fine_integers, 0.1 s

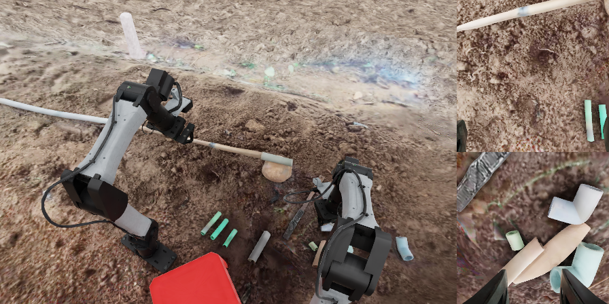R 355 -204 480, -2 0 -100, 69 -73 -1, 40. L 278 313 670, 45 1 -89, 2 -100 -1, 98. Camera -143 -142 1254, 56 35 -75, 53 -85 0
35501,-20390,47956,-29110,-11571,278,3967,27838,31286,67046,-30471,-283,-7215,9796

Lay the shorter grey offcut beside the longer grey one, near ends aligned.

37485,-23264,48992,-28267,-13301,-82,4084,27843,31258,67075,-30482,-279,-7239,9820
